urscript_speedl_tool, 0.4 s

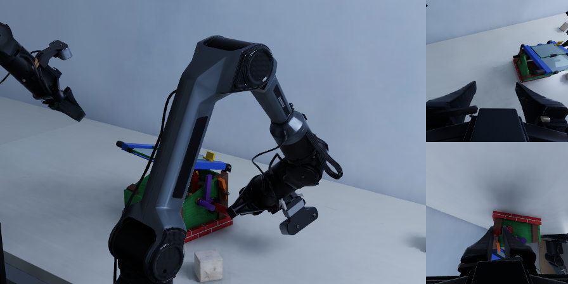R 62 509 1187, -43 63 64, -73 18 -66, 19. L -298 368 1372, 59 74 32, 49 -1 -87, 85. Camera 577, 0 31 95, 100 0 0

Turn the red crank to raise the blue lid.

speedl(in_tool([0.000, 0.004, -0.083, -0.02, 0.01, -0.01]), a=5) # right
rq_move(127) # right
speedl(in_tool([0.000, 0.000, 0.000, 0.00, 0.00, 0.00]), a=5) # left
rq_move(38) # left
